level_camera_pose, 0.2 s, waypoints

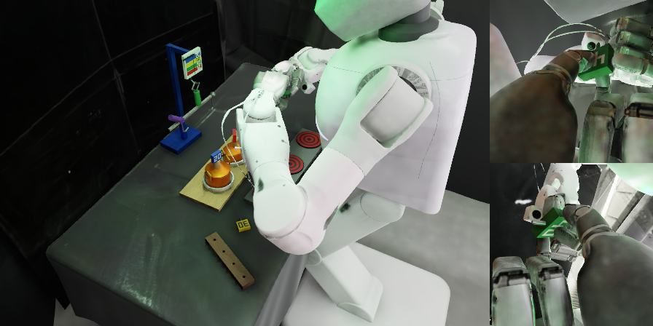R 108 612 969, -3 16 -99, 100 -5 -4, 32, tips -45 -76 198, -43 -118 198, -24 -79 95, -4 -82 90, 15 -87 80. L 109 612 962, 25 70 67, -7 -68 73, 8, tips -41 87 192, -41 104 192, -25 78 98, -4 80 93, 15 85 83. Camera 870, -1 68 73, 100 2 0
R527653492497516401600495496032t500500500i500500500m500500500r500500500l500500500 L527653490525570567493432573008t500500500i500500500m500500500r500500500l500500500

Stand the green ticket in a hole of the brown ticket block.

R527653492497516401600495496048t497506501i498495501 L527653490525570567493432573000
